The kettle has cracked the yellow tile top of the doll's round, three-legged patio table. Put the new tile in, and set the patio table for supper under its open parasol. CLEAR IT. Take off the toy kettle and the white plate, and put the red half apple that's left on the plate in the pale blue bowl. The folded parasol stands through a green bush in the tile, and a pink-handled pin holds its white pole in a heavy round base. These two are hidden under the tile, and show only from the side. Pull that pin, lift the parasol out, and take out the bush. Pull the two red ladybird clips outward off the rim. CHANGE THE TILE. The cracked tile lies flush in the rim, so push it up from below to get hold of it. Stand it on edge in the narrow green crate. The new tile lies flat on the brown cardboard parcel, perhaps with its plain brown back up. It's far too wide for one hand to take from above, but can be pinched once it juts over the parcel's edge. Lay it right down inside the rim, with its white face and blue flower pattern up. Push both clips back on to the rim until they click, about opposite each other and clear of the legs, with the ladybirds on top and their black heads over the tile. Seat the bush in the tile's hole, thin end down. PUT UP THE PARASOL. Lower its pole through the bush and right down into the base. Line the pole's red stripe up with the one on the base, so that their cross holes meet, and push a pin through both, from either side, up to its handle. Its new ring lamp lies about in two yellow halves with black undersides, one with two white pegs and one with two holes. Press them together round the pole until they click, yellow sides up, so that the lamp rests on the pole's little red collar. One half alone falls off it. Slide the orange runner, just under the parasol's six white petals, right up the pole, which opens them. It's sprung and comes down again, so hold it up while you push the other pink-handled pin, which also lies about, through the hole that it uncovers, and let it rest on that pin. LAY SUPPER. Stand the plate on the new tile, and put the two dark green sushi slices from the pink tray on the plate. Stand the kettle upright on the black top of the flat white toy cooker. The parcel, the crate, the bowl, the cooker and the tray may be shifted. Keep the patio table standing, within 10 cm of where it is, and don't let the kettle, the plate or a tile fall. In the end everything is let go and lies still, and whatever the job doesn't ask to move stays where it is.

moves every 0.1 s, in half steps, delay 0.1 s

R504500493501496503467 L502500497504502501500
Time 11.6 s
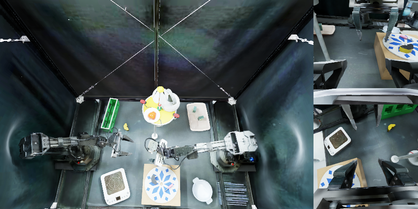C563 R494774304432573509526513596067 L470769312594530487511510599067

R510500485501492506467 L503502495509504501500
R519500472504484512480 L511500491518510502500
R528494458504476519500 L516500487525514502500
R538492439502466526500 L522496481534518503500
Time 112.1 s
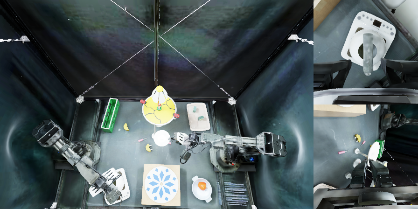C563 R524763324426566512435425511005 L441763265509599493572498569051

R544586534500514493497 L544480546501482481500
R548590537500516493497 L548486554501480477500
R546584533498516492497 L547492555502480479500
R548584532497516493497 L548494561503480478500
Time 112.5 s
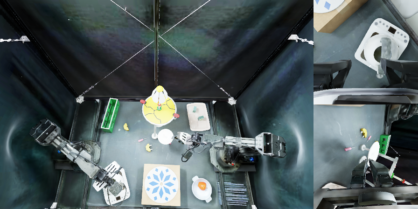C563 R530774329427566518436425516005 L448759272521598494564491576051

R553586535497518493497 L547496563503480478500
R553578533499516494497 L546496561503480478500
R557578533498518492497 L546494561501480477500
R563580532498520492497 L547490563502480475500
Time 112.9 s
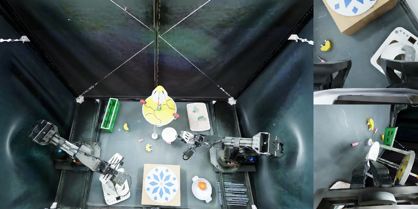C563 R537784334429566524437425521005 L457757281535594497553483583051

R561576531498518492497 L544492560501480477500
R563574528497518493497 L544492563502480475500
R566574527497518493497 L547490570503478473500
R560566521497516493497 L540492563503480478500
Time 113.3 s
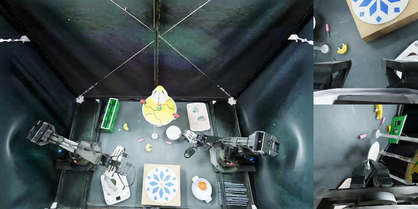C563 R545794339432566531440425528005 L465755291549587502539476589051

R552556515497514493497 L539490564501480477500
R547554509498510492497 L541488568502480475500
R543550504497508493497 L537488563501482477500
R534540503497506493497 L538488566501482477500
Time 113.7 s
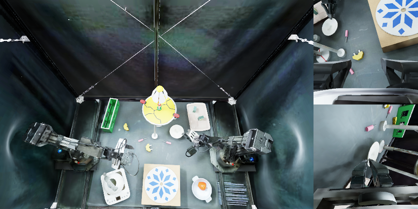C563 R550800342434566536442425531005 L473752301561579508524471593051

R527534499497504493497 L538486569501482474500
R524532497497502493497 L533488565501484477500
R522528496497502493497 L535488567499484476500
R522524496497502493497 L536488569498482474500
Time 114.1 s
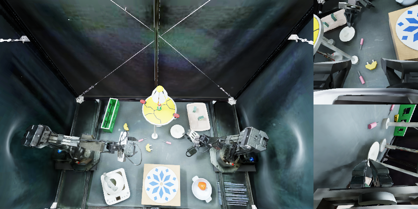C563 R551802343434565537443424532005 L479749312572568515510470595051

R521520494496502492497 L533492565498484477500
R522520496496502492497 L531494569500484478500
R522522496496502492497 L532490572498484474500
R521520497497502493497 L528490567498486477500
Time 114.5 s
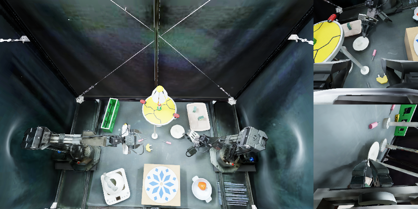C563 R552803343434566537443425532005 L486745323580556521495472596051

R521518497497502493497 L526490570497488476500
R521520497497502493497 L526488573495488475500
R521520494496502492497 L524488569494488477500
R522520496496502492497 L518490563496490481500
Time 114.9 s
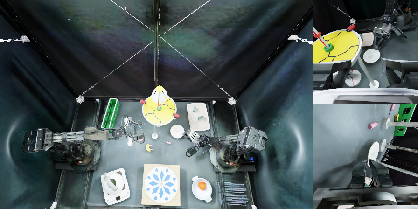C563 R551803343434565537443424532005 L491741334586543526482477596051

R521520494497502493497 L518486553496492481500
R521518497497502493497 L518484553496492481500
R519518496497502493497 L518480555497492479500
R522520496496502492497 L518474567496490473500
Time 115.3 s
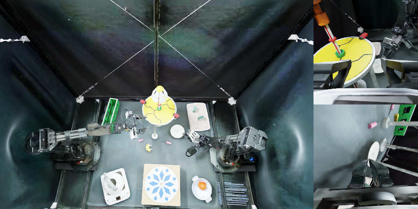C563 R551803343434565538443424532005 L494739343590533529475483595051

R521520494498500492497 L519468573494490470500
R522520496498500492497 L515472572494490472500
R521520494497500493497 L510480547496492481500
R521518494497500493497 L508484539498496484500
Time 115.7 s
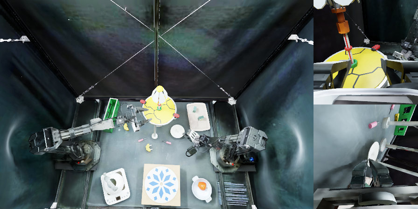C563 R552803343434565538443424532005 L496735354592520533468491594051

R519520496497502493497 L507484536498496484500
R522520496496502492497 L505484539500496486500
R522520496496502492497 L503484535499496487500
R522522496496502492497 L504488529499498490500
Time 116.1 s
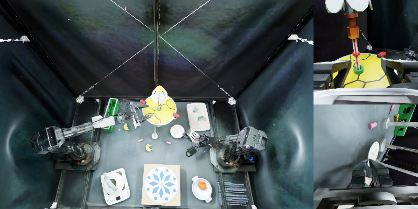C563 R551803343434565537443424532005 L497733359593513535466496594051

R521518497497502493497 L503490524498498492500
R521518497497502493497 L502492523500498493500
R521518494497502493497 L501490524500498493500
R521518497497502493497 L503490524501498491500
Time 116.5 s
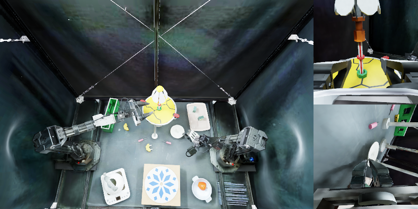C563 R551803343434565537443424532005 L498732362593509535465499594051

R521520494496502492497 L503492521500498493500
R521518494497502493497 L501494513
R521520494497500493497 L501494510
R519518496497500493497 L501494510
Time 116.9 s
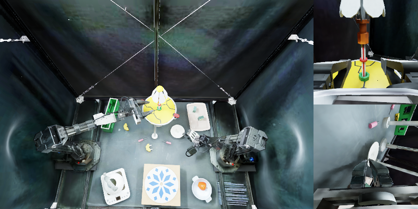C563 R552803343434565538443424533005 L498731364593507536464500593051

R519518496497500493497 L500496507
R524520497497502491497 L499494509
R522520496496502492497 L499496509
R521520497497502493497 L499498509
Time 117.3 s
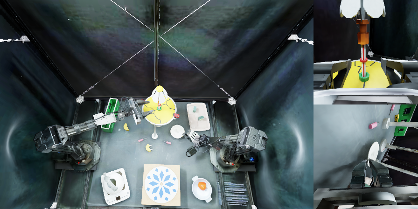C563 R552803343434566537443425532005 L498731364593507536464501593051

R521518497497502493497 L501496510
R521518497497502493497 L499496509
R522520496497502493497 L499494509
R522520496497502493497 L501496510
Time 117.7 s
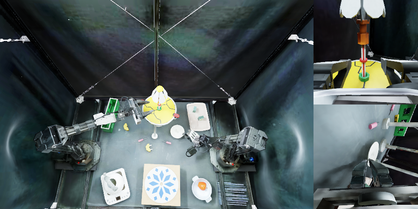C563 R551803343434565537443424532005 L498731364593507536464501593051

R522520496496502492497 L499496509
R524520497497502491497 L499496509
R521520494498502492497 L499494509
R519518496497502493497 L500496507
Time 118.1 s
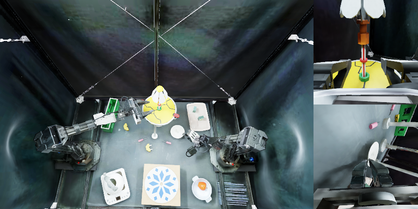C563 R552803343434566537443425532005 L498731364593507536464501593051

R519518496497502493497 L499494509
R518518495497500493497 L500496507
R518518495497500493497 L499498509
R519518496497500493497 L500496507
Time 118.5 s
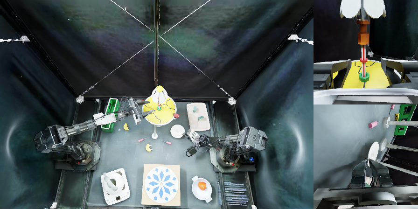C563 R552803343434565538443424532005 L498731364593507536464501593051

R521518494497502493497 L499498509
R519518496497502493497 L499494509
R519518496497502493497 L499496509
R519518493497500493497 L500498507
